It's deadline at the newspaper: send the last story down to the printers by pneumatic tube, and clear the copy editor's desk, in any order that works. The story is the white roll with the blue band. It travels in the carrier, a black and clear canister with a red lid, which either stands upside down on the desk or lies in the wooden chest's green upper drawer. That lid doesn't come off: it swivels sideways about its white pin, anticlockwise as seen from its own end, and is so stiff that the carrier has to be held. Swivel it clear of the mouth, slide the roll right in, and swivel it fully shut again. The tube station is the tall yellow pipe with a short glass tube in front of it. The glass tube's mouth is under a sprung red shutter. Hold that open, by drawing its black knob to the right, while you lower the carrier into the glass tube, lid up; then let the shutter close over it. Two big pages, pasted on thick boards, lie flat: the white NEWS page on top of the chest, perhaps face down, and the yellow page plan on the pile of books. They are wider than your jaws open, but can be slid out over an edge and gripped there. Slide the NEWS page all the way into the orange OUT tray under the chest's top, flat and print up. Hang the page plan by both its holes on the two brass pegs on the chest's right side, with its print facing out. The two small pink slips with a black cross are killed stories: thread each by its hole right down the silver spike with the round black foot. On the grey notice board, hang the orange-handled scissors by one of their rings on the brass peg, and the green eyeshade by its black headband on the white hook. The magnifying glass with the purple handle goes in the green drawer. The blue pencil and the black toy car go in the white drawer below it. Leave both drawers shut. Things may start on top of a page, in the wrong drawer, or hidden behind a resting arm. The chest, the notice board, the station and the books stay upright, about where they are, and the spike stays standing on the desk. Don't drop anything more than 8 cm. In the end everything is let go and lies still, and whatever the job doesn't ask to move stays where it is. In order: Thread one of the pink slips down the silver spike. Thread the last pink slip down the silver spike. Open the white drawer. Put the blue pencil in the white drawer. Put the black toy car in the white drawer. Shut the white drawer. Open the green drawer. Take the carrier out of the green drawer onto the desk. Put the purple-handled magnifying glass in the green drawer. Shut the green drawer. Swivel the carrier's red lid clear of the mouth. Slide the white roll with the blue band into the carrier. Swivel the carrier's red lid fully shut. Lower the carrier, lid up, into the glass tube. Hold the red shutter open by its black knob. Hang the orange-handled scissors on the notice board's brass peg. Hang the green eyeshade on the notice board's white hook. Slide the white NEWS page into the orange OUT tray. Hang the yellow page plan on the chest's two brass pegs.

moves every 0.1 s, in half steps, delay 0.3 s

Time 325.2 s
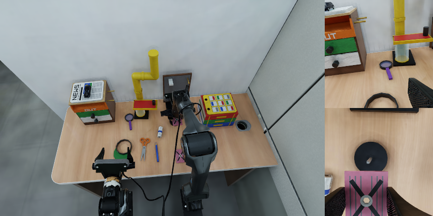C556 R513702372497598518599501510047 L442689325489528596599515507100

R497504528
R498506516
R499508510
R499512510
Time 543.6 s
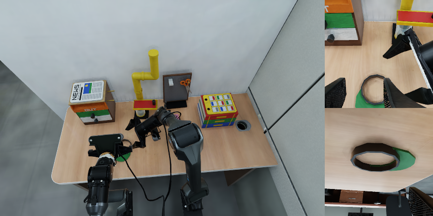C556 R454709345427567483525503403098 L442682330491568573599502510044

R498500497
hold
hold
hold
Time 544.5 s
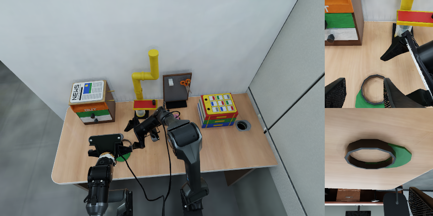C556 R452709343427565479527499404098 L442682330491568573599502510044

R485540495
R488534496
R489532498
R492526498
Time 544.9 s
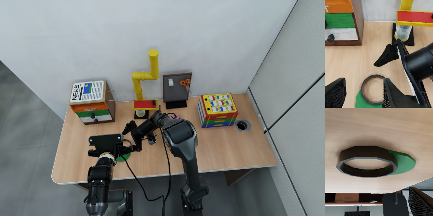C556 R448716341427565479527499404098 L442682330491567573599502510044

R494524499
R496522498
R496522498
R496520498
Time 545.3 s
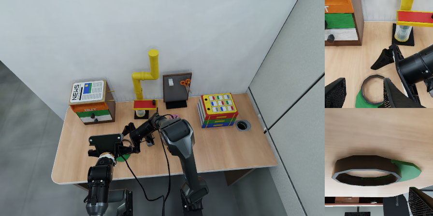C556 R446719341427565479527499404098 L442682330491567573599502510044

R496520498
R496520498
R499516498
R502512499
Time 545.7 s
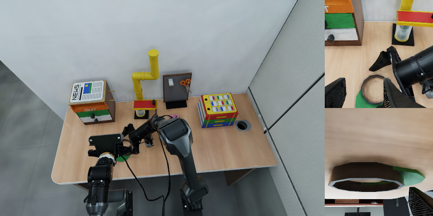C556 R445721341427565479527500404098 L442682330491567573599502510044

R504508500
R504508500
R504508500
R504506500
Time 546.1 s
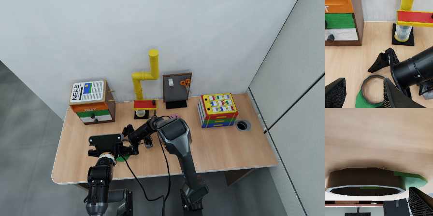C556 R444723341427565479527500404098 L442682330491567573599502510044

R504506500
R503504501
R503504501
R503504501
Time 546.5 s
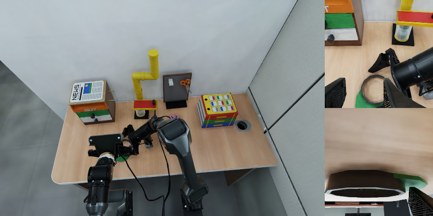C556 R444723340427565480526500404098 L442682330491567573599502510044

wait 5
R502502499501500502495
R502502499501500502495
R501502502501500502490
R499502503500500500490
R499502503502500499490
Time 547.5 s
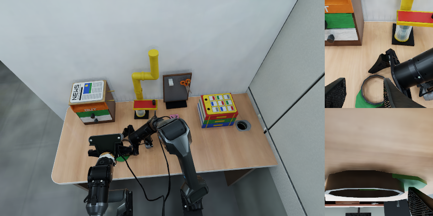C556 R444723340426565480527500404092 L442682330491567573599502510044

R499502503502500499490
R501502502502500499490
R500502500500500500490
R500502500500498500495
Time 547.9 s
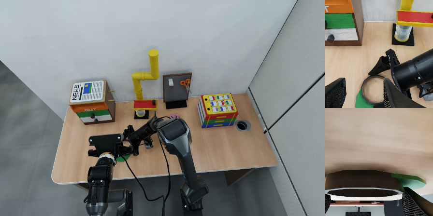C556 R444723340426564481526500403080 L442682330491567573599502510044

R502490499500498500495
R502478499500498500495
R507456500504498500505
R514436503507498500500
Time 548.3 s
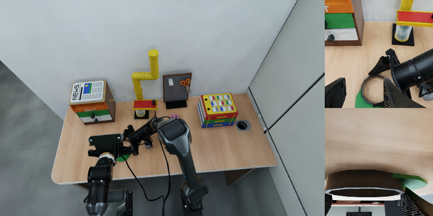C556 R444723340426565480526500403079 L442682330491567573599502510044

R530422509516498502500
R546420513523500502500
R559424514530498502500
R563428516532496501500
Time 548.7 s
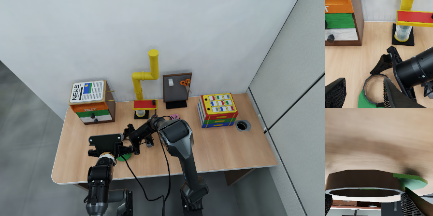C556 R447718341429568483529506404080 L442682330491567573599502510044

R566430521536494500500
R566430524537494502500
R564432525539492501500
R565434527539492501500
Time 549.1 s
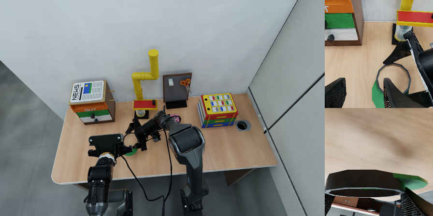C556 R457708344430571495531524408080 L442682330491567573599502510044

R563436528539492501500
R563438528539492501500
R560438530539490501500
R558438531542490502500
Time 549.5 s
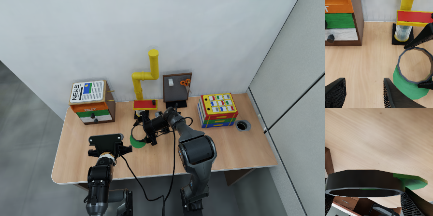C556 R470699352431572512535547419080 L442682330491567573599502510044

R557440537542488502500
R555438541544488502500
R552438547544488502500
R550436551545490504500
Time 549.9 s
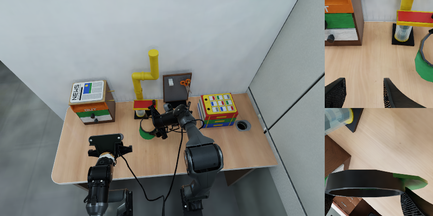C556 R480695357432570523540561432080 L442682330491567573599502510044

R547436558548490505500
R545438559547490506500
R543442563547490506500
R542446565545490504500
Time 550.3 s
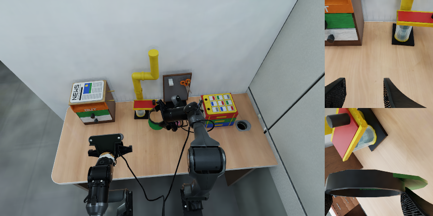C556 R491689366433565536545574451080 L442682330491567573599502510044

R539448568545490504500
R535452565544490505500
R520456546533490507500
R515460538529492508500
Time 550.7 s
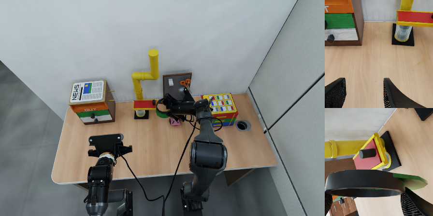C556 R501685379432555549549583475080 L442682330491567573599502510044

R510460534526492507500
R510460534524494508500
R510460530522494507500
R505462523517494508500
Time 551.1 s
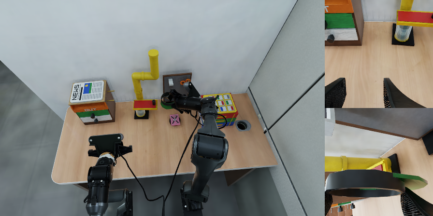C556 R504684385431549554551585488080 L442682330491567573599502510044

R502462518515494509500
R501462516514496507500
R501462516514496507500
R503462515513496508500
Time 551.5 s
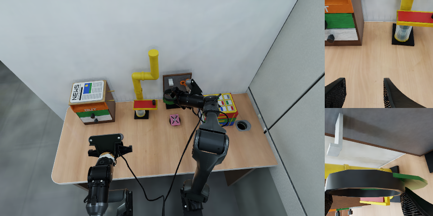C556 R507684390430545556552586496080 L442682330491567573599502510044

R503464515514496510500
R498464508511496510500
R495464503508496509500
R493464500507496510500
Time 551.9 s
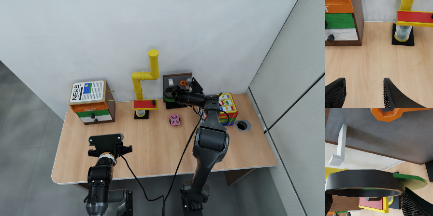C556 R508683393430542557552585500080 L442682330491567573599502510044

R493464500507498510500
R494466499505498508500
R494466499505498508500
R494470499504498507500
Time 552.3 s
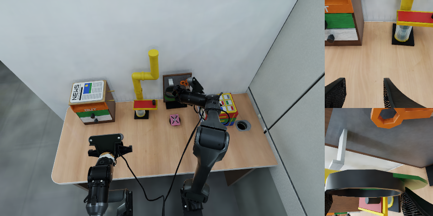C556 R509683393430541558552586502080 L442682330491567573599502510044

R496476498503498505500
R497484499
R500490500
hold
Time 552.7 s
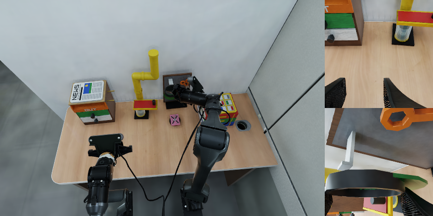C556 R508680393428538558549587504080 L442682330491567573599502510044

hold
hold
hold
R498502501
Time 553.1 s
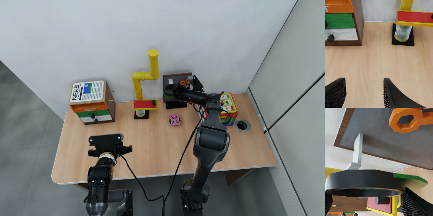C556 R508679393427537558548587504080 L442682330491567573599502510044

R498502504
R496502517
R494504530
R493508540
R494516542
R493518538
R495518529
